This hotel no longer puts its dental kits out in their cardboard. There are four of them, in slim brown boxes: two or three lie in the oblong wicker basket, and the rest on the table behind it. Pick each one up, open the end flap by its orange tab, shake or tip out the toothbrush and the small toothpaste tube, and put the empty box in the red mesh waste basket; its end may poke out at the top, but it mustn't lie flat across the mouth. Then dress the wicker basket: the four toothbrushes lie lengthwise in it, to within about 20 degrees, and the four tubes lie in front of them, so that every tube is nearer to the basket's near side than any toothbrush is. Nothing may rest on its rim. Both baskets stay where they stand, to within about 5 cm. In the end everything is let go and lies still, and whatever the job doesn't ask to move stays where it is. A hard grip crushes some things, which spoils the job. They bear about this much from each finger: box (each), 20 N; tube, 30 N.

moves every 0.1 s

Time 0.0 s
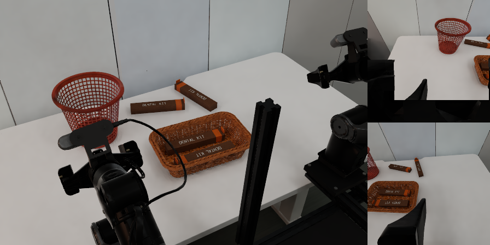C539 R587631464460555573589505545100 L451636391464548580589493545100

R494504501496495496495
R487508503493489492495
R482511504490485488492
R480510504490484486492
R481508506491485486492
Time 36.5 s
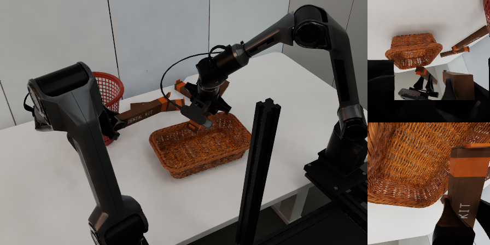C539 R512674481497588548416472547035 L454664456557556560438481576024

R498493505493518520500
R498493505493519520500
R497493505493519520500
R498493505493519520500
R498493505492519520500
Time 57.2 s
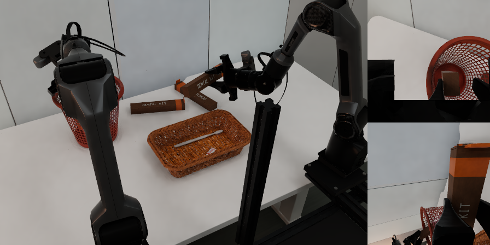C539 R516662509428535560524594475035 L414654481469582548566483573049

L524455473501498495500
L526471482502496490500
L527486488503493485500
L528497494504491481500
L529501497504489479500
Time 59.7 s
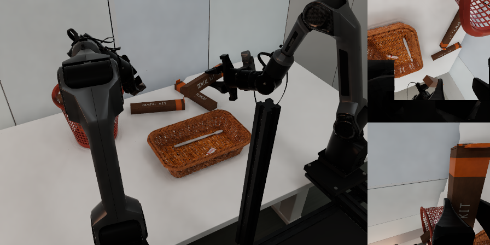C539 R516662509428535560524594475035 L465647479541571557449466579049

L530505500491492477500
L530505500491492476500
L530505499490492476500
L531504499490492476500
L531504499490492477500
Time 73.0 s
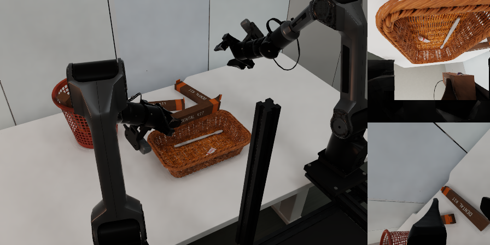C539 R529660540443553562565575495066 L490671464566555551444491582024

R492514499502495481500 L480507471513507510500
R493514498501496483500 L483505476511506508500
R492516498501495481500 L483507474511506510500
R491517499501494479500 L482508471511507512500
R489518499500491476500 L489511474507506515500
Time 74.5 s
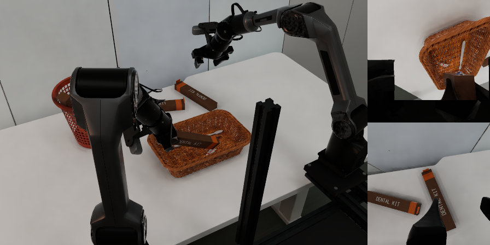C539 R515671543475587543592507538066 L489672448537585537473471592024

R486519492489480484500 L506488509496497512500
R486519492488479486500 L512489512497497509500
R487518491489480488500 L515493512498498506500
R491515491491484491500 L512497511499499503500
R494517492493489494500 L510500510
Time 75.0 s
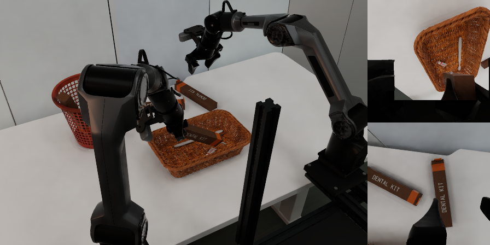C539 R509675543480594529581500558066 L494668451528590534475472593024

R495518494494493496500 L509501509
R496518495495495497500 L509501508
R497517496495496497500 L508501508
R497516496496496498500 L506501507
R497515496496497498500 L506501507
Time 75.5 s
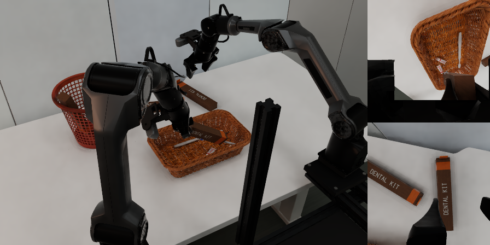C539 R507680543480595524577499564066 L498668453528590534475473593024

R497515496496497498500 L506501507
R498514496496497498500 L506502507
R499511495496498498500 L503502506
R500509494497498498500 L501502505
R501507494497499499500 L500502505
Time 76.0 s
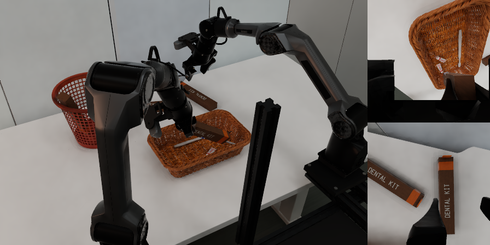C539 R506682543481595523575499566066 L500668454528590534475473593024

R501506494497499499500 L500502504
R501506494497499499500 L500502504
R501506494497499499500 L500501504
R502506495 L500500504
R502506496 L499499503
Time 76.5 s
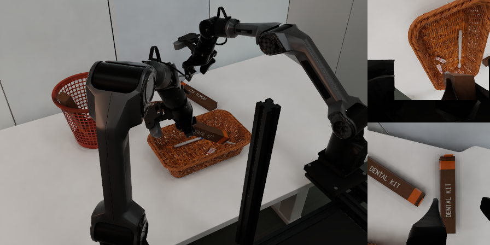C539 R506682543480596522575500566066 L500669455527590533475473593024

R502505497 L499499502
R501504498
R501502499
hold
hold
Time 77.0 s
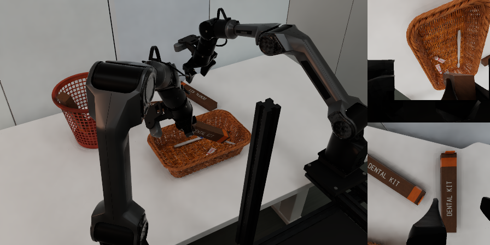C539 R507684542481596520575501567066 L500669455527590534475472593024

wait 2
R499514503 L497504499502499497500
R497529505500501500500 L495509497504500493500
R497533506 L494510496504500492500
R494531508 L494509497505500491500
R492524511503501502500 L494507497506500490500
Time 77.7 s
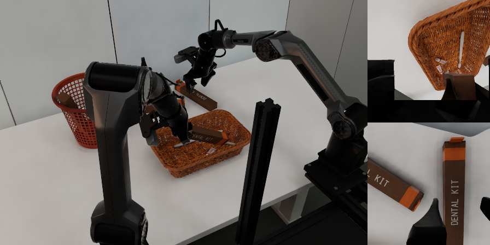C539 R507696542484597518575501566066 L498673454534586537473471592024

R490518512503501502500 L494507497507500489500
R491515512503501502500 L494507497507500489500
R491514511503501502500 L494507497507500489500
R492513510 L494508497506500489500
R494507508 L492510497504501487500
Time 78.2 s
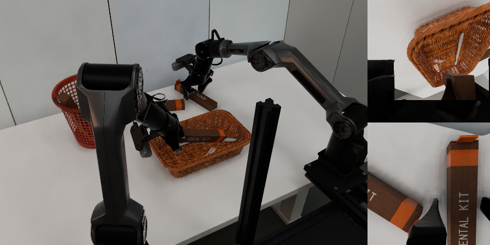C539 R505704544483597519575501566066 L494676453545577546468466588024

R496501507 L491511497503503485500
R497496506 L490509499502504482500
R497495505 L489507501501505481500
R497495505 L487502511501501485500
R498496504 L485497522501497489500
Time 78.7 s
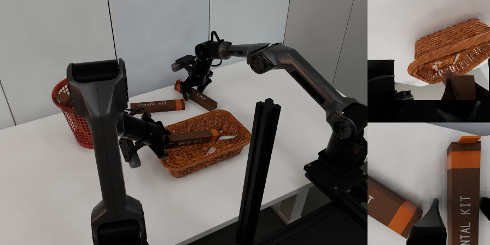C539 R504705545482596519575501566066 L487681455559567546463472589024

R498496504 L486492529500495495500
R499497502 L489490529498494499500
R499498502 L497488520494495504500
L502487512491496509500
L508486505489498511500
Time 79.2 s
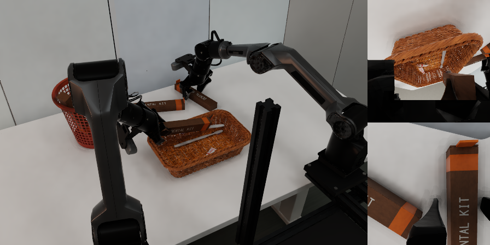C539 R504704546482596520575500566066 L483678465552572546458475587024

L510482503490499511500
L509482503490498511500
L509482503490498512500
L508481503489498513500
L508480501488499514500
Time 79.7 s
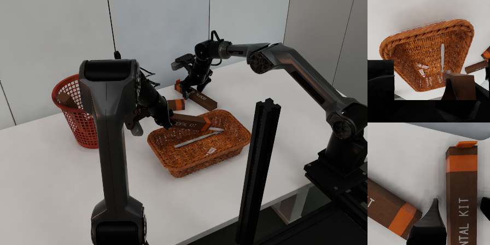C539 R504704546482596521575500566066 L486672468537586536460480590024

L498483494490500512500
L488489487492500510500
L475495480496502507500
L467495477499502504500
L474496482
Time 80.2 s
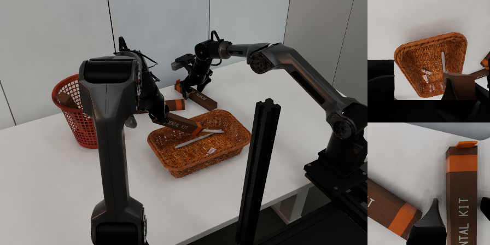C539 R504704546482596521575500566066 L480668463527592529463482591024

L473498481500502502500
L471498479500503501500
L479498482500503501500
L475497482501503501500
L473496480
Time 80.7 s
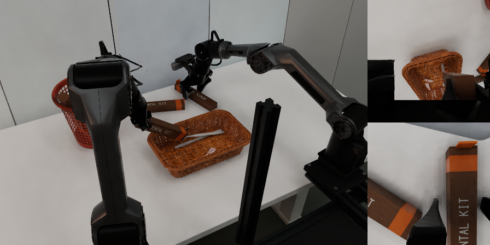C539 R504704546482596521575500566066 L469668458525592530465479591024

L474488478501503502500
L477479479501502502500
L486470481501501503500
L492468483500501504500
L496470486499501504500
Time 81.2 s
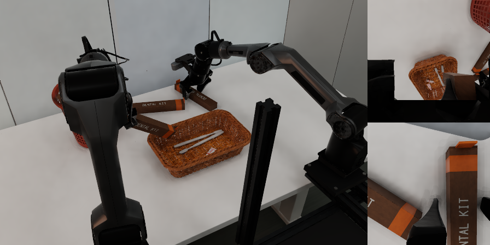C539 R504704546482596521575500566066 L461660452522592533468475591024

L498479491
L498482493
L500483493500500501500
L499482494
L499484494500499501500
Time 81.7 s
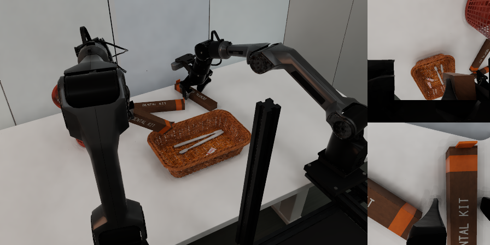C539 R504704546482596521575500566066 L459653450518593532468474591024

L500486494
L500487494500500501500
L500487494
L500488495500500501500
L501490496
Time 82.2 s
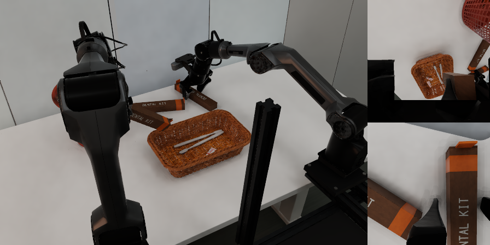C539 R504704546482596521575500566066 L458649449517593533468474591024

L501492496
L502494496
L502496496
L502496497
L502496497
L502496497
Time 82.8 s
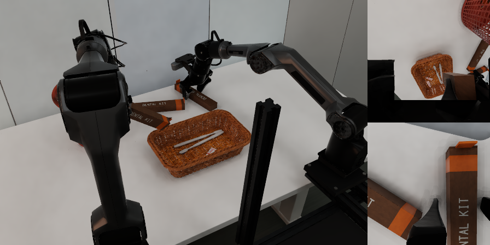C539 R504704546482596521575500566066 L458648449516593533468474591024

L502497497
L502498498
hold
hold
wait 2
R500500500500500500495 L493491504503505506500
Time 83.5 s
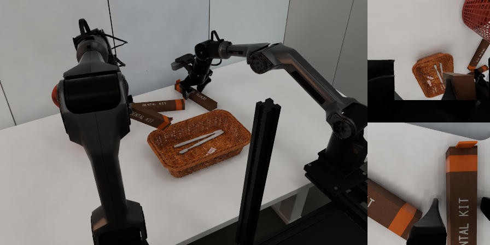C539 R504704546482596521575500566066 L459647448517593533468474591024

R500500500500500500495 L487482507507510511500
R500500500500500500492 L482475510510514515500
R500500500500500500492 L480473510511516517500
R500500500500500500492 L479473511511516517500
R500500500500500500492 L478473512512516518500
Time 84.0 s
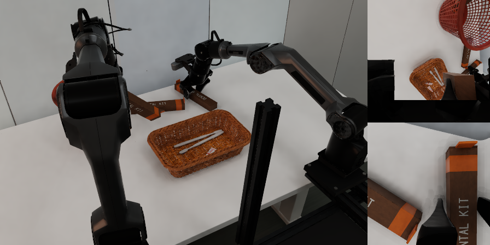C539 R504704546482596521575500566054 L454639451507591541489460591024

R500500500500500500492 L477473513512515518500
R500500500500500500492 L476472514513515518500
R500500500500500500492 L476471514513515518500
R500500500500500500492 L476470514513515518500
R500500500500500500492 L477469515513515518500
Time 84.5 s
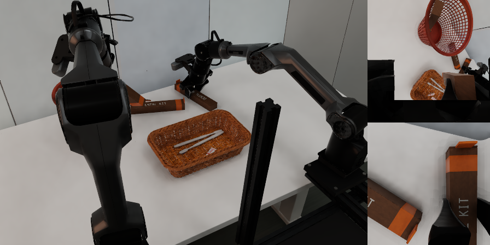C539 R504704546482596521575500566038 L445628456497584554522447582024

R500500500500500500492 L477469515513515518500
R500500500500500500495 L477469515513516518500
L477469514513515518500
L477473517510514517500
L476477519507512517500
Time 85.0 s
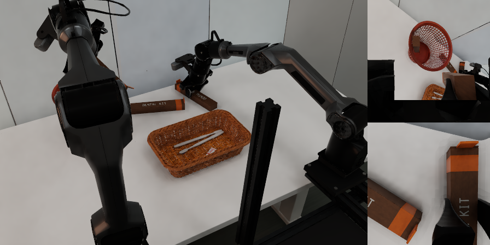C539 R504704546482596521575500566035 L437617460491574567551446567024

R500500500500500500507 L474488523501508517500
L471501527494504517500
L470517527490501517500
L473527525487500516500
L481538521488499512500
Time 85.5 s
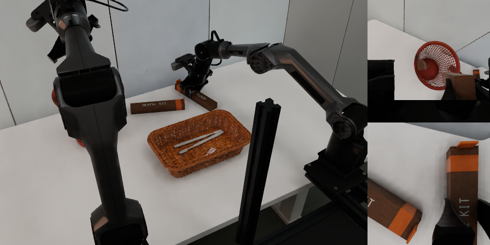C539 R504704546482596521575500566035 L426618469478576561565465567024

L487543518490499508500
L492536513494499505500
L495537512496500503500
L496541512497500502500
L497541511498501502500
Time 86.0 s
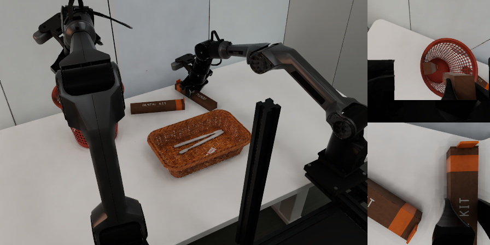C539 R504704546482596521575500566035 L424632473473580554566475571024

L498545511497501502500
L498544511497501502500
L498542511497500502500
L499531508
L499526507
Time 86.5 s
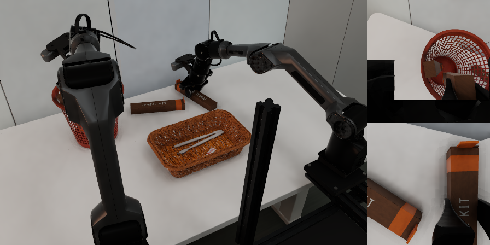C539 R504704546482596521575500566035 L423646475471582550566480572024

L499523507499501501500
L499523507
L500522505
L500520504499500501500
L500518504
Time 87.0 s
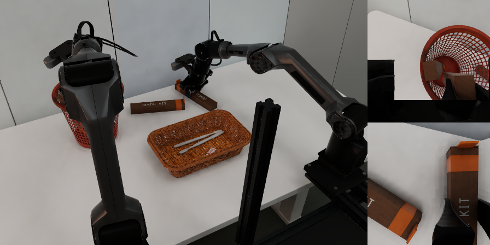C539 R504704546482596521575500566035 L423652477470582549567481572024

L500516504
L501516504
L501517504499501500500
L501515504
L501512503
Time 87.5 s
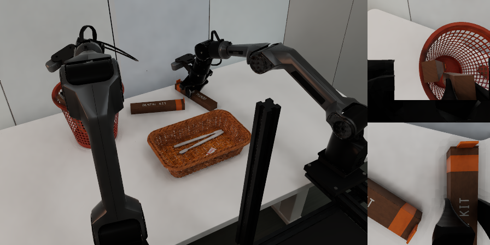C539 R504704546482596521575500566035 L423656478469582548566482573024

L501509502
L501507502
L501507502
L500507501
L500505500
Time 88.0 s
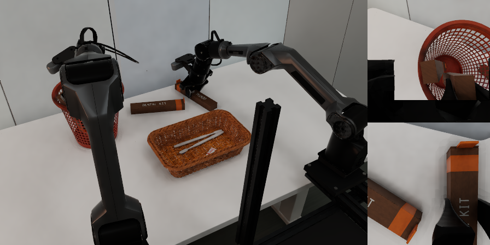C539 R504704546482596521575500566035 L423657478470582548567482572024

L500502500
hold
hold
hold
R501485500 L500500500500500500527
R501470499 L500499500500500500527
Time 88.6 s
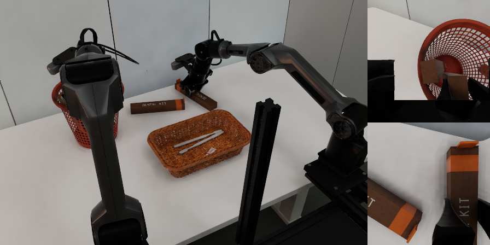C539 R504703546481596521575500566035 L423658478470582548567482572041

R501458499 L499499500500500500516
R502467498
R502466496498502500500 L507481488
R503462494496505501500 L514463477
R503465491494510502500 L519454472499498498500
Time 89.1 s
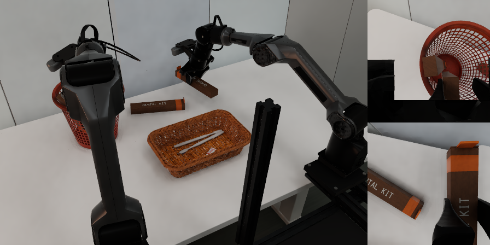C539 R504690546482596521576501565035 L424654476469582548567483572049

R501469489493515504500 L522455473499497495500
R500482491494512504500 L517471481499497495500
R500489488492514504500 L518480488500494490500
R500494484490517504500 L520485493500491486500
R501494482488520505500 L522487495500488482500
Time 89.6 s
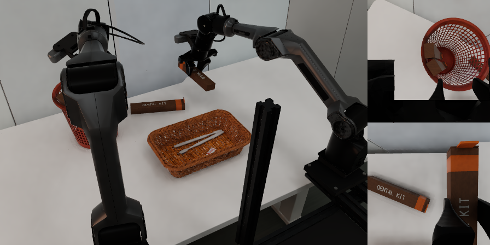C539 R505680544480596518588510546035 L431642469474585545559477577049

R500492481488522506500 L525489497500486480500
R500491481488522506500 L526491498500485479500
R499490482489522506500 L526494498500485478500
R498490482489522505500 L526497498499485478500
R498490482489522505500 L526497499499486478500
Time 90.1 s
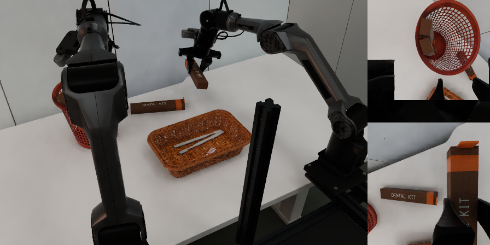C539 R506676539478597512597520514035 L440639469489590543534463586049

R498490482489522506500 L526497499499486478500
R499491481488522505500 L526496499499486478500
R498491482488522505500 L525496499499485478500
R498490483489522505500 L524496499499485478500
R498491481488521505500 L524496499499485478500
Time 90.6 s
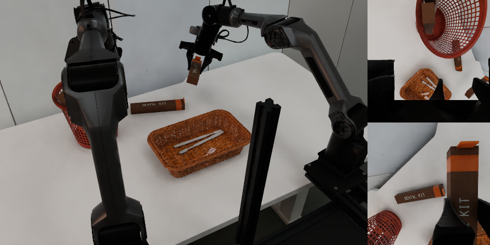C539 R506671534475597507595526480035 L450638469505590542505457590049

R499491481488521505500 L524496499499486477500
R498491482488521505500 L524495499499486477500
R498491482488522505500 L524494499498486478500
R498490482488522505500 L524495498498486478500
R498490482488522504500 L524495497498486478500
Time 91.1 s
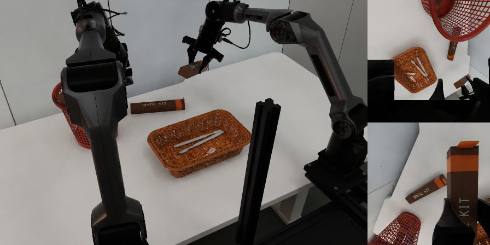C539 R506667529471596502582526449035 L459636470522587544475461589049

R498490482488521504500 L524495497499486477500
R498491482488521504500 L524491498500485478500
R498491482487521504500 L523489500501485478500
R498491482487522504500 L523489500501484478500
R498491482488521504500 L523489501501484478500
